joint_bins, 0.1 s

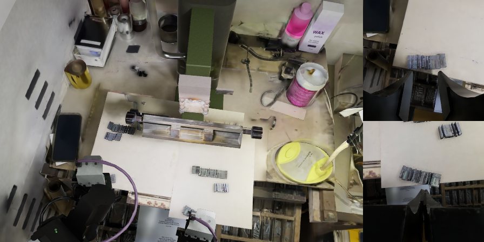R joints 90 80 31 -55 59 106, 126 -85 40, 85 -12 -51, -13 -99 0, 0. L joints -37 41 10 -14 -36 -29, 209 179 36, 81 12 -57, 14 -99 -2, 38. Camera 9 -44 901, 43 2 -90, 9 -100 2

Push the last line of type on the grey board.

128 128 128 128 128 128 0 128 128 128 129 128 128 113
